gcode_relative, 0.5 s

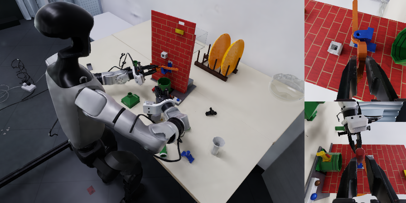R 283 -76 128, 32 95 0, 0 0 100, 12. L 377 37 125, 83 -51 20, 6 -29 -96, 12. Camera -118 -534 683, 44 54 -72, 77 -64 0

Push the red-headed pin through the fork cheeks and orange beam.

T1 G91 G1 X0.0 Y0.0 Z0.0 A0.0 B0.0 C0.0 S0.0
T2 G91 G1 X0.5 Y-1.5 Z-3.4 A0.0 B0.0 C0.0 S0.0
